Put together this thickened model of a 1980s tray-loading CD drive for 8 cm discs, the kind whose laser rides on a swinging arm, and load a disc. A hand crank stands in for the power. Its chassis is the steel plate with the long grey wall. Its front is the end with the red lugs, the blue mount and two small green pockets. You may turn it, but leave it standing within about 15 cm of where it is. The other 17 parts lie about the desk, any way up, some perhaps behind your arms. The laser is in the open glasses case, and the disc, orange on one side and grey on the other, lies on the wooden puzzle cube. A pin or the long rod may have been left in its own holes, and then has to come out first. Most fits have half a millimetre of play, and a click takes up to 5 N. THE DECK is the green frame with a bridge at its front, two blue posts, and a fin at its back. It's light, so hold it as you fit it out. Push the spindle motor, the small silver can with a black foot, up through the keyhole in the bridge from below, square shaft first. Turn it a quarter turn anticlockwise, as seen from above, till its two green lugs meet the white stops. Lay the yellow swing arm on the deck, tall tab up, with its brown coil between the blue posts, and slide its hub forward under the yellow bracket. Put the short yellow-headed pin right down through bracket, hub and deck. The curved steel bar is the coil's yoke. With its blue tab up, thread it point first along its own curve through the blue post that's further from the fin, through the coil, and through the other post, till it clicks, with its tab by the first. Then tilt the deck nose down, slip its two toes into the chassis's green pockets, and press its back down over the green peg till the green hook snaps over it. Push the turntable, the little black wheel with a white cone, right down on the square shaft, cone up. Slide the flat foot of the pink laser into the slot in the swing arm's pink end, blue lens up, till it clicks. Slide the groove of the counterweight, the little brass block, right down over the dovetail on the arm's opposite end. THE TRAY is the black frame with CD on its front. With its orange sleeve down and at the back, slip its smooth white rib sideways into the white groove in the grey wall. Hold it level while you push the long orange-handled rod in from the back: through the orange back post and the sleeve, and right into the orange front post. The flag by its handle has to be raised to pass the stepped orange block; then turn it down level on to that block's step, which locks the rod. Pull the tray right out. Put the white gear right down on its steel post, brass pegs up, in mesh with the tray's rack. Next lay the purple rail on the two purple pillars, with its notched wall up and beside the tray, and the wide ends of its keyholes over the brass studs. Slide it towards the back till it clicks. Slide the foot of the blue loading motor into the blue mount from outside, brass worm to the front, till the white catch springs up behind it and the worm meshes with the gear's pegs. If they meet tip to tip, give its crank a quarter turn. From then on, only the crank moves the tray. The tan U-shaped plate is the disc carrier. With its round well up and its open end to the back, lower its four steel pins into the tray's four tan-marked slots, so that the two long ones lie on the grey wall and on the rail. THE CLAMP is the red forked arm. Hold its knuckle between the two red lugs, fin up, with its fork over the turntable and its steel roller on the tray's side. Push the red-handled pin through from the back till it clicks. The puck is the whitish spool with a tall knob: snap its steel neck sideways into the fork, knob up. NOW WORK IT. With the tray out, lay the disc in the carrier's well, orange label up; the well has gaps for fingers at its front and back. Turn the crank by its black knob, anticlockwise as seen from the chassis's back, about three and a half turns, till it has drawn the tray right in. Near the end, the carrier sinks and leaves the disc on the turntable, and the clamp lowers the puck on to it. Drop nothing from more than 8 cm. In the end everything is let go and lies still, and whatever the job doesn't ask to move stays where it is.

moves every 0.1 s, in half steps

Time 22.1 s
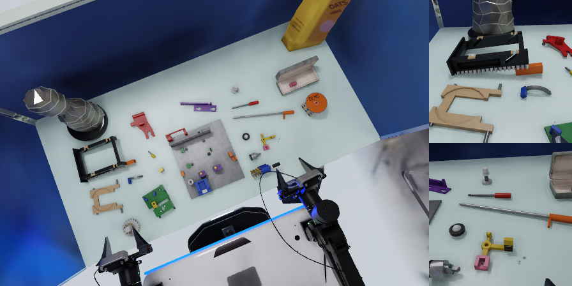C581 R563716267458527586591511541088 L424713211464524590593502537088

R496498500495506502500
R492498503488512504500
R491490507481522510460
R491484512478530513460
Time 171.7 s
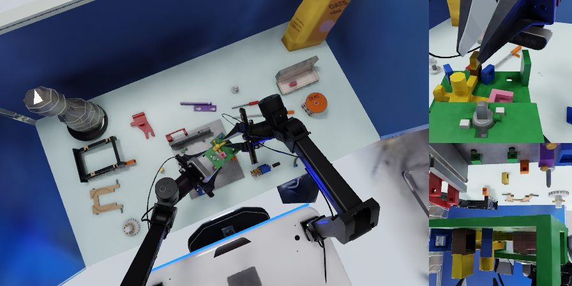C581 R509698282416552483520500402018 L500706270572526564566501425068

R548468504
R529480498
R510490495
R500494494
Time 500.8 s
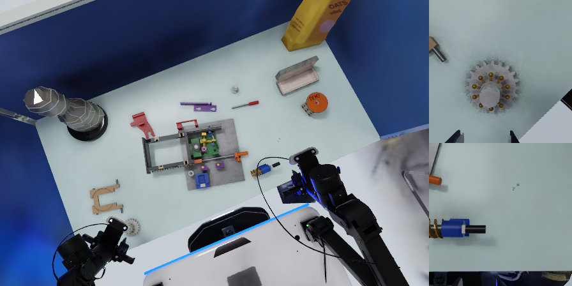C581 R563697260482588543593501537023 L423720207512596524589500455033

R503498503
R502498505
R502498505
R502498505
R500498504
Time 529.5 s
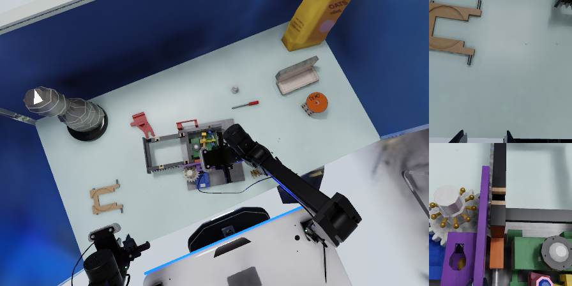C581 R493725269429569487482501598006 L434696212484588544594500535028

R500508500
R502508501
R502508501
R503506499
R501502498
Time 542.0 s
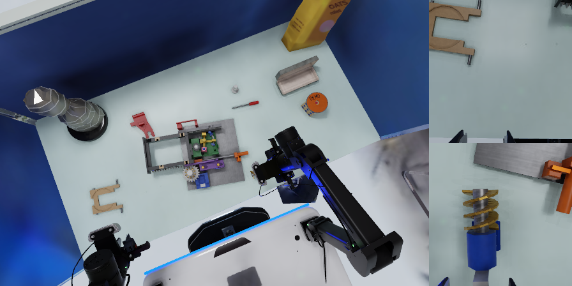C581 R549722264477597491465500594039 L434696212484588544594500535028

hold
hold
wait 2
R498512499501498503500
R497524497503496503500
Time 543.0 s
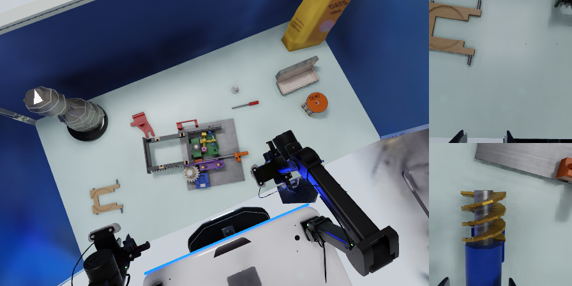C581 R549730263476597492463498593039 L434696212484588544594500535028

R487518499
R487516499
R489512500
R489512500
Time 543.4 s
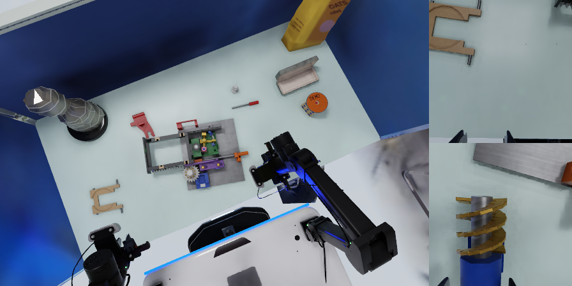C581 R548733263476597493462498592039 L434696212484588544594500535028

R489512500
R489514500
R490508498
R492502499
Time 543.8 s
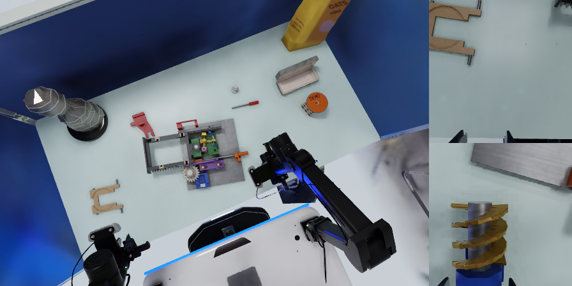C581 R548735263476597492462498592039 L434696212484588544594500535028

R494498500501500503461
R494498500501500503461
R494498500499500502475
R496498500499500502474
R496498500499500502474
R496498500
R496498500
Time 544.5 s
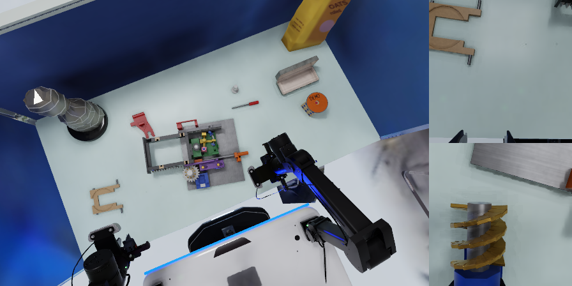C581 R547735263476597492461498592026 L434696212484588544594500535028

hold
hold
hold
hold
R500486500
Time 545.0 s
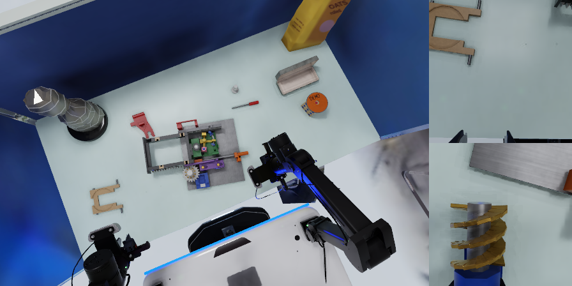C581 R547735263475597492461497592026 L434696212484588544594500535028

R500472500
R493458495
R488450491
R464460482498506499490
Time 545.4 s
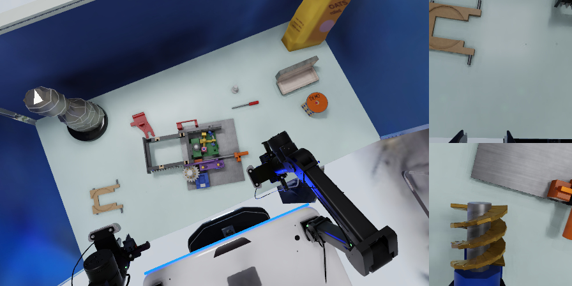C581 R544727262475597493461497592026 L434696212484588544594500535028

R443472476498510499490
R459486484498508499490
R460496487499510497490
R448502484500510496490
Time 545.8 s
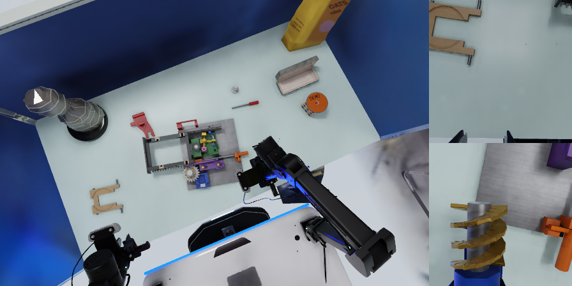C581 R535725258475596491465499594026 L434696212484588544594500535028

R434500481501510498490
R435498485503512499490
R433500485503512499490
R433500485503512499490
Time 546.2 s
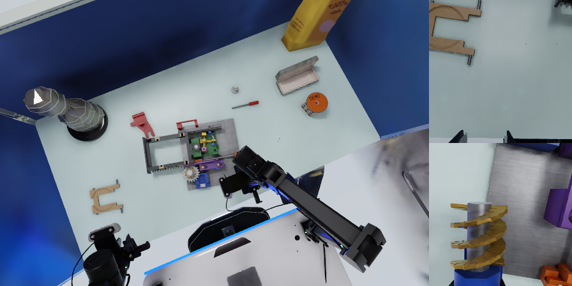C581 R522725253475597492469500595026 L434696212484588544594500535028

R432500486503512499490
R430498488503514499490
R434500487502512501490
R434500487502512501490
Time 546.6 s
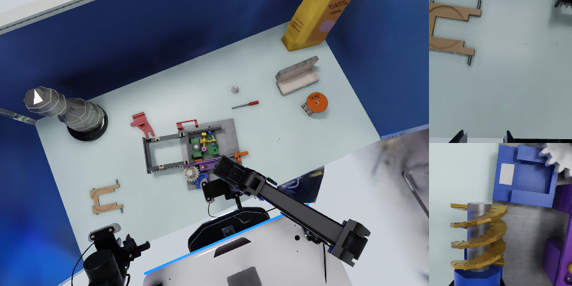C581 R509725249475597492475502597026 L434696212484588544594500535028

R436498488504512500490
R442498490504510500490
R457498494504508500490
R468498498504508500490
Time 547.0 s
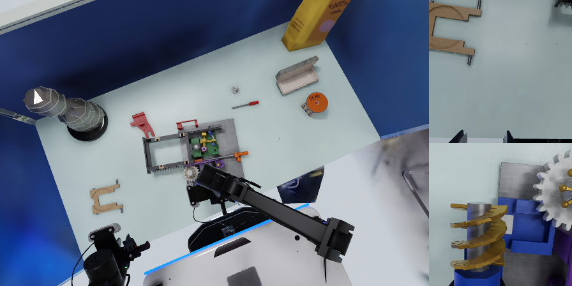C581 R499725246475597493478502598026 L434696212484588544594500535028

R474498501504508500490
R477498499503506499490
R480500501
R484498502
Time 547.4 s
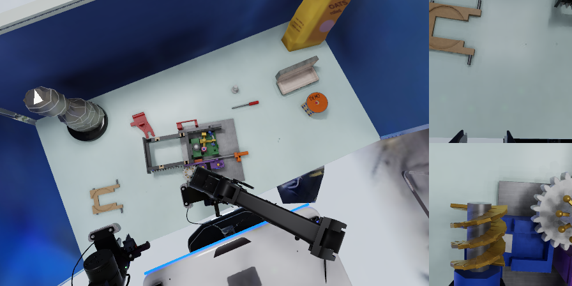C581 R494725244475597493481503598026 L434696212484588544594500535028

R486498503
R486498503504504501490
R486498503504504501490
R487498506506504500490
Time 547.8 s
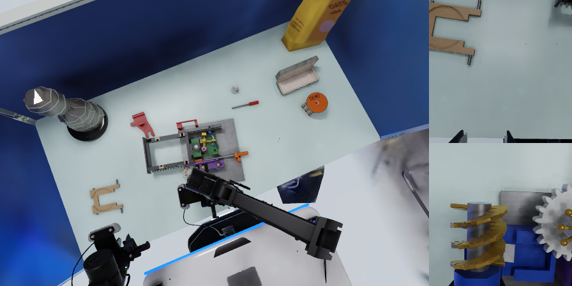C581 R492725243476597493483503598026 L434696212484588544594500535028

R491498507506502500490
R496498509
R498498510
R499496508
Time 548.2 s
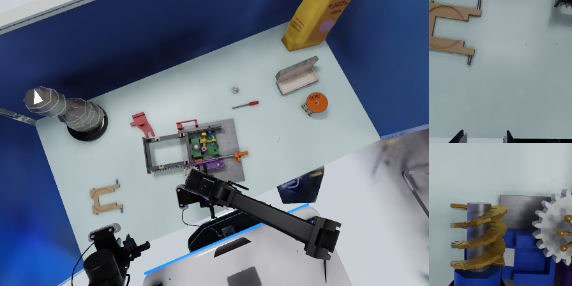C581 R491725243476597493483503598026 L434696212484588544594500535028

R499496508
R500498506
R499498504
hold
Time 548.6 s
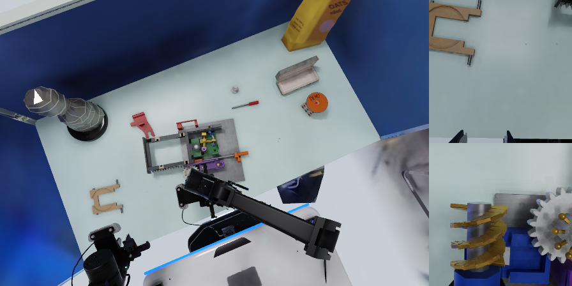C581 R491725244476597495483501599026 L434696212484588544594500535028

hold
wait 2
R499504502
R499510502
R498516499
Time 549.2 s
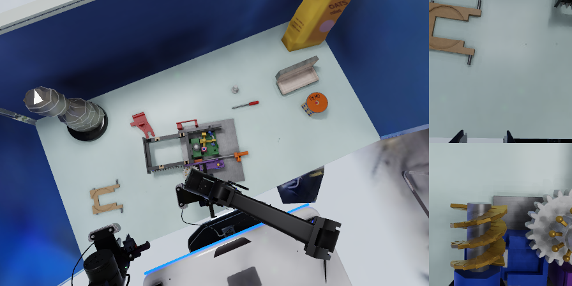C581 R491726244475597496483500599026 L434696212484588544594500535028

R500520500
R500518500
R500514500
R503510499
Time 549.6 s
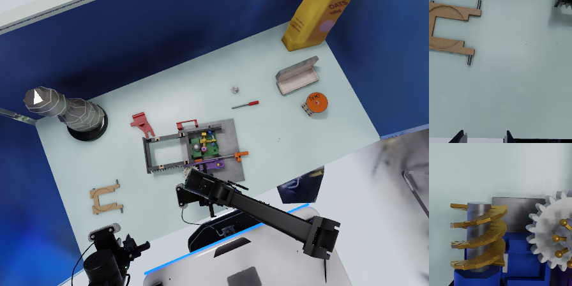C581 R490727244475597496483500599026 L434696212484588544594500535028

R503508499
R503506499
R503504499
R502504501
R503504499
R501504498
hold
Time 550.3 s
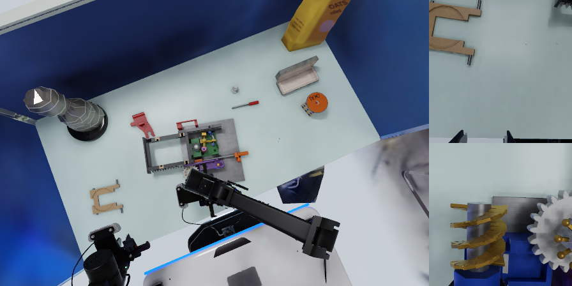C581 R491728244475597496483500599026 L434696212484588544594500535028

hold
R502504505
R502506511
R501508513503500499490
R500508515
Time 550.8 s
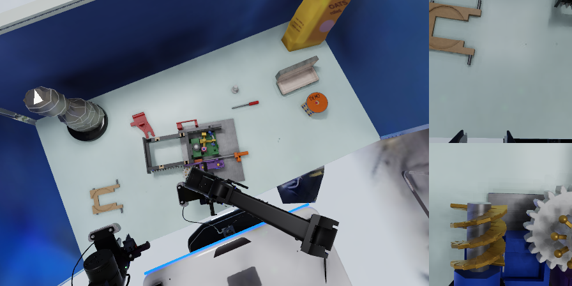C581 R491729246476597496484501599026 L434696212484588544594500535028

R500504511
R499504514
R499504519
R500504517
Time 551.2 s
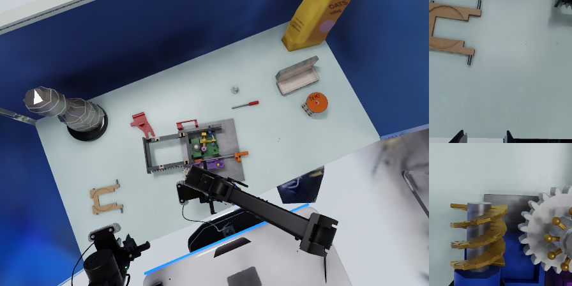C581 R491729247475597495483501599026 L434696212484588544594500535028

R499504519
R498504523505502498490
R498504523506502500490
R498504521508502501490
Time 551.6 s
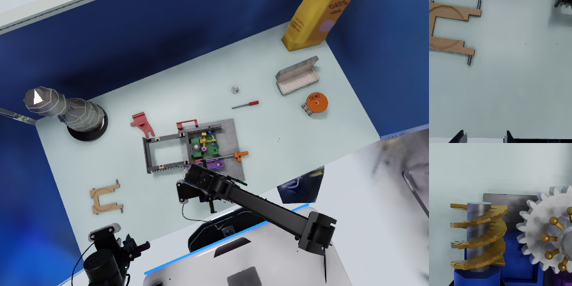C581 R491729247476597493483503599026 L434696212484588544594500535028

R498504521508502501490
R498504521508502501490
R498504521508502501490
R498504521508502501490
R498504521509502499490
R498504521509502499490
R498504521509502499490
R498504521509502499490
R502504516509502499490
R504506512509504499490
R503504510509504499490
R502504507507502498490
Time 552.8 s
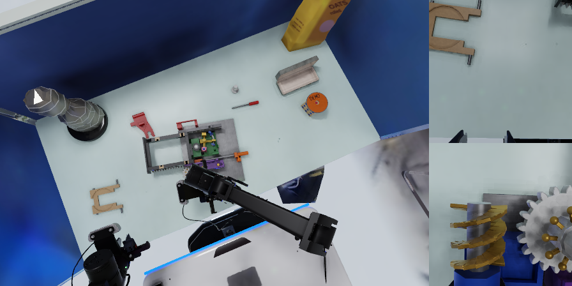C581 R491729247475597494483501599026 L434696212484588544594500535028

R501504513505502498490
R501504520
R500502522
R500504522506502500490
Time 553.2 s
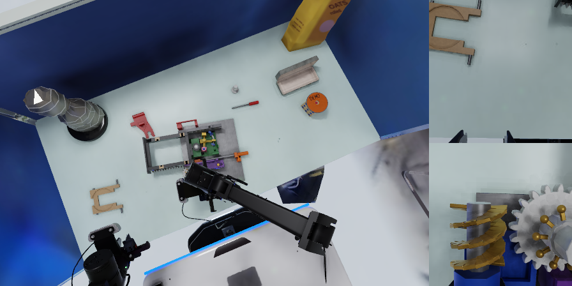C581 R491729249475597496484500599026 L434696212484588544594500535028

R502504511
R503502499
R503504499
R503504499
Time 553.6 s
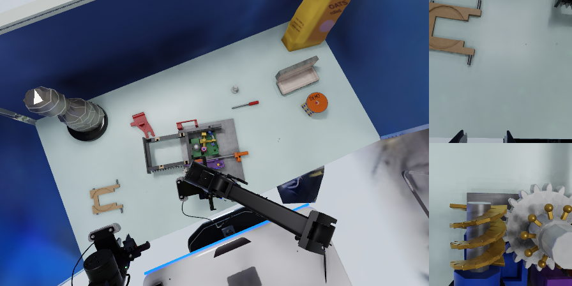C581 R490729250475597497484499599026 L434696212484588544594500535028

R503502499
R503502499
R503502499
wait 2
R502502505
R503500510503502499490
R500498515
R501498520504502500490
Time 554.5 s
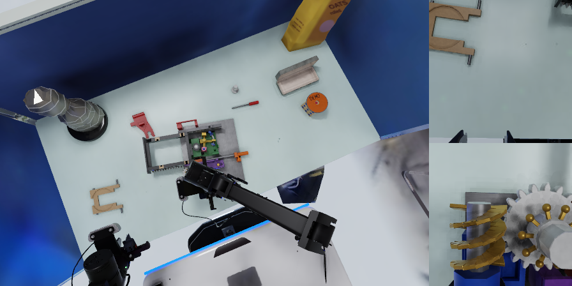C581 R490729251475597498484498599026 L434696212484588544594500535028

R500498522506502500490
R500496522506504500490
R501496524506504500490
R501496526506504500490
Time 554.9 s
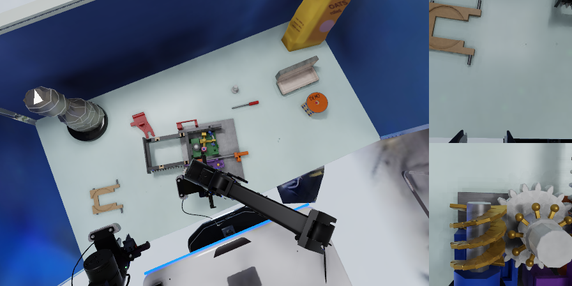C581 R490729252474597499484497599026 L434696212484588544594500535028

R501496530507504498490
R500496532509504499490
R500496532509504499490
R500496534507504498490
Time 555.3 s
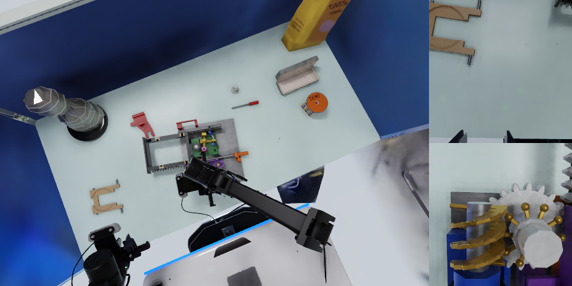C581 R490729253475597498484497599026 L434696212484588544594500535028

R499496536506504500490
R500496539508504501490
R500496539511504500490
R499496536513506501490
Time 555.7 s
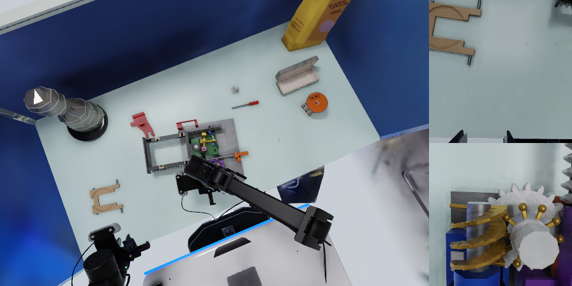C581 R490729254475597496483500599026 L434696212484588544594500535028

R499496536513506501490
R498496538513506501490
R499496536513506501490
R499496536513506501490
R499496536513506501490
R499496536513506501490
R499496530510504502490
R500496522508504501490
R498496516506502502490
R498498510504502501490
R499498504500502500490
R498498499497500501490
R499498497
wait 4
R499498497497500501514
R499498497497500501509
R499498497498500499508
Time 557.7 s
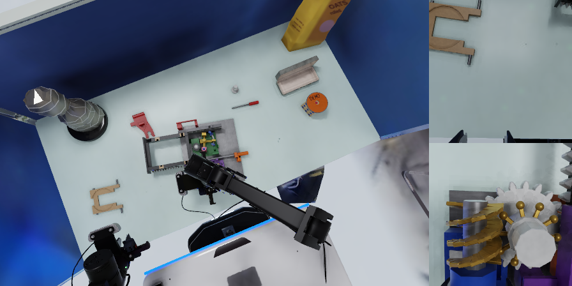C581 R490729254475597496483500599035 L434696212484588544594500535028

R498498495
R497498497
R497496497
R501490498
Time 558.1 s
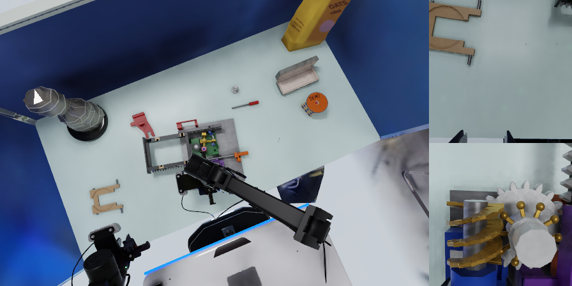C581 R490729254476597495483501599035 L434696212484588544594500535028

R504482500
R509464504501500503500
R514446503
R513440505
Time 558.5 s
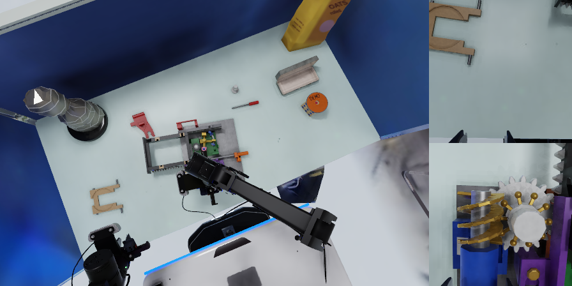C581 R491723254475597495483500599035 L434696212484588544594500535028

R514444501
R511468500
R507484498
R503494499
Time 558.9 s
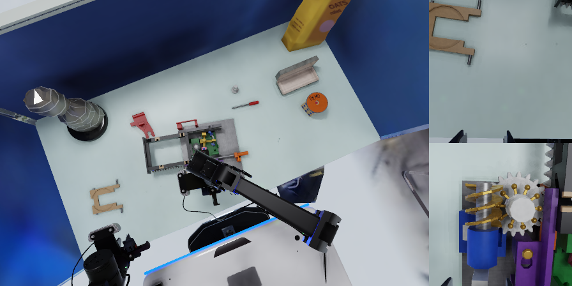C581 R493718254475597495483500599035 L434696212484588544594500535028

R502496501
R502496501
R500494500
R500496500
hold
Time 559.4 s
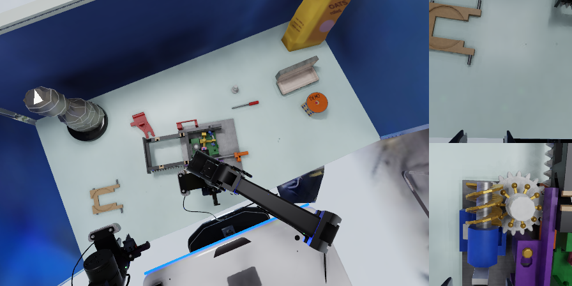C581 R493718254475597495483500599035 L434696212484588544594500535028

hold
R514494501502508501500 L482514508498502499500
R531490503503516503500 L464528516494504498500
R542486508503526503500 L452540524492506499500
R544488513505530504500 L448540529494510500500
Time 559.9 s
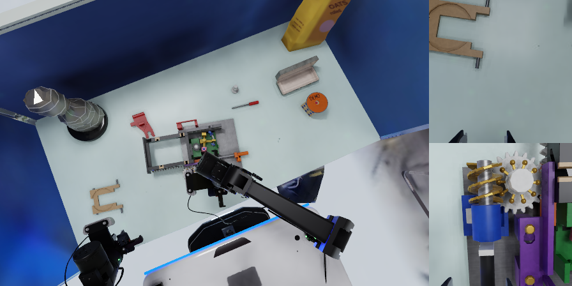C581 R499715254473596498492499600035 L427702214485591540594500535028

R545490511505530504500 L448540529494510498500
R547488512505530504500 L446540528494510498500
R547488512503532503500 L447542531494510498500
R544488513503532503500 L448538529496510499500
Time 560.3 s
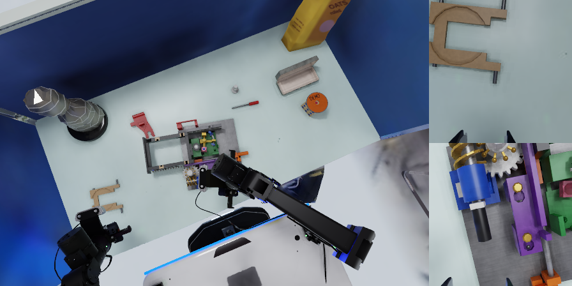C581 R508712255470595505510498599035 L416711219489593534595500531028

R545490511503530503500 L445536530496510499500
R547490512505530504500 L443536531496510500500
R547490512505530504500 L447538531494508500500
R547488512505532504500 L445538530494508498500
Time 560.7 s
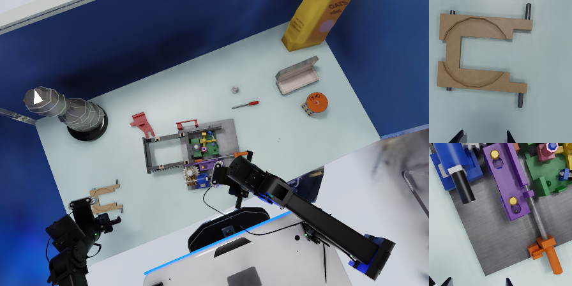C581 R517710256469594512527497596035 L406719224491595530596500528028

R549488513503532503500 L443538529494508498500
R547490512503532503500 L446538528496508499500
R556490511503534503500 L448538529494508498500
R564486512503538503500 L446538528494508498500
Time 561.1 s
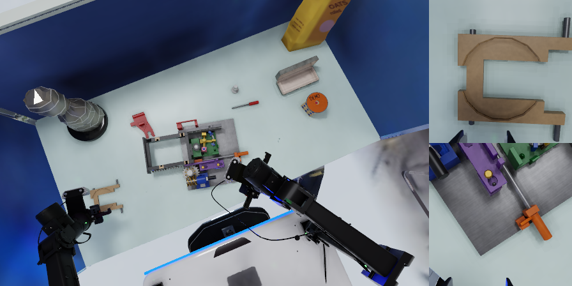C581 R525707257468593518542497591035 L397726228493596526597500525028

R547490512504530501500 L462526520496506499500
R549492511504532501500 L484508509
R563490509501536503500 L497496503
R577482513503544503500 L501496503
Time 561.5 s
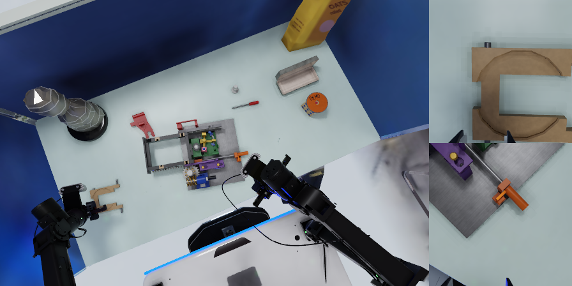C581 R537703258470591527562497578035 L392729231494597524597501522028

R575484512503544503500
R575486512503544503500
R573486511503544503500
R548494508502530501500
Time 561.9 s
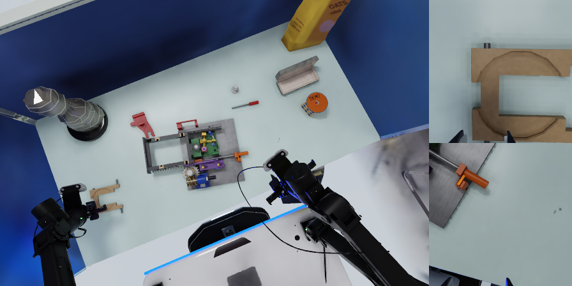C581 R550699259474590536580499560035 L392729231494597524597500522028

R542496508502526501500
R541496510502524501500
R543492510502526501500
R536496507500520500500
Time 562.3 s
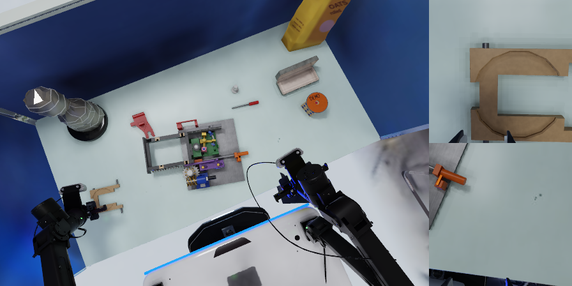C581 R557698260477589540587500549035 L392729231495597524598500522028

R529496507501518498500
R523498507501514498500
R520498508503512499500
R520496508502512501500
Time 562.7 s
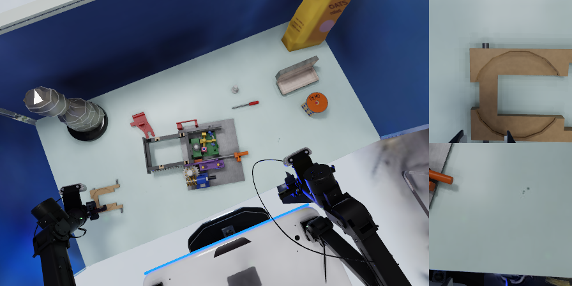C581 R560697260480588542591501542035 L392729231495597524598500522028

R519496507502512501500
R517500505500512500500
R515500506500510500500
R509500505501506498500
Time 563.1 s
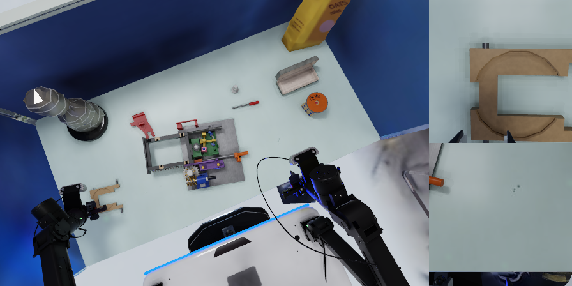C581 R563696261481588544593501537035 L392729231495597524598500522028

R504502506
R502502505
R502502505
R502502505
R502502505
R502502505
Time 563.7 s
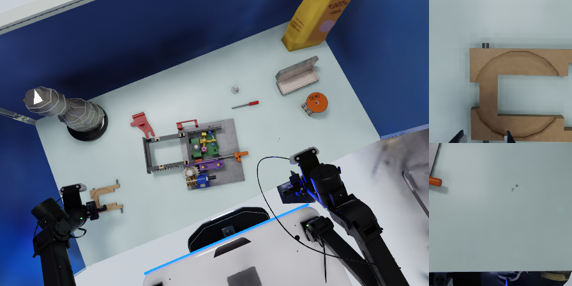C581 R563696261482588544593501537035 L392729231495597524598500522028

R500500504
R501500503
hold
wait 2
L499512504
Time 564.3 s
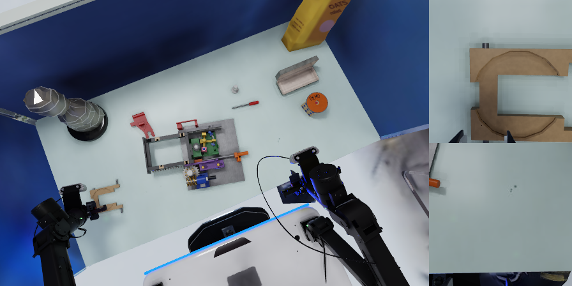C581 R564696261483588544593500536035 L392729231495597524598500522028

L497524507
L496536509501502498500
L496540509
L496532509
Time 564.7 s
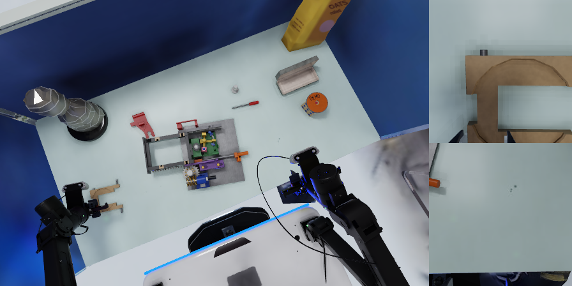C581 R564696261483588544593500536035 L391735232496597524598499521028

L497526507
L500524506
L500522506
L500520504
